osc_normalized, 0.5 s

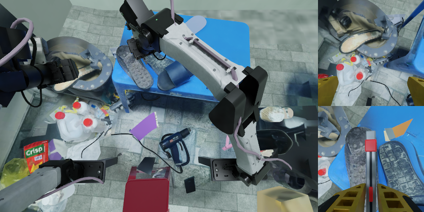R 449 64 126, 42 28 -86, 44 -90 -8, 14. L 332 338 171, 54 18 -82, 26 -97 -4, 93. Camera 85 -1 609, 28 -1 -96, -1 -100 1

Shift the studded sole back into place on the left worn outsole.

[-0.151, 0.346, -0.061, 0.051, -0.045, 0.095, 1.00, 0.002, -0.003, 0.000, -0.009, -0.009, 0.004, -0.99]
